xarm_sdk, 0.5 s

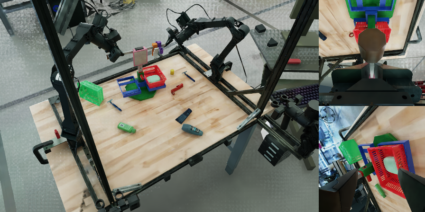R 226 -232 190, 16 82 -54, -40 -45 -80, 47. L 197 76 290, -11 -68 -72, 98 -18 2, 6. Camera -791 462 1036, 57 -36 -74, -53 -85 0
right.set_servo_cartesian([226.1, -231.8, 190.2, -124.3, 15.0, -21.0])
right.set_gripper_position(506)
left.set_servo_cartesian([197.4, 75.6, 290.0, 178.6, 43.6, 78.6])
left.set_gripper_position(63)

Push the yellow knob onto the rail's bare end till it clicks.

right.set_servo_cartesian([211.8, -255.1, 135.7, -147.0, 14.1, -24.8])
right.set_gripper_position(500)
left.set_servo_cartesian([197.5, 75.6, 290.0, 178.6, 43.7, 78.5])
left.set_gripper_position(0)
